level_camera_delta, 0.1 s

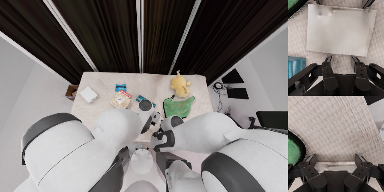R 144 865 99, -7 100 5, -57 0 -82, 85. L 32 854 157, 7 100 -4, -45 0 -89, 41. Camera 873, 0 92 39, 100 0 0

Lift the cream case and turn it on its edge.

R500500500500500500499 L505500498500500500500
